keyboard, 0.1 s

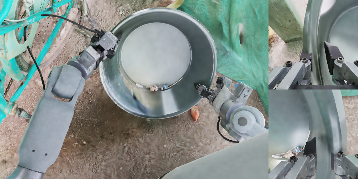R 244 1021 315, -29 74 60, 85 49 -19, 15. L -52 871 466, 48 43 77, 72 31 -62, 18. Camera 1195, 0 96 28, 100 0 0

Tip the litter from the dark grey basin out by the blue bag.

R> d8 f3 w17 i2 x15 L> d9 r3 w12 i2 x18
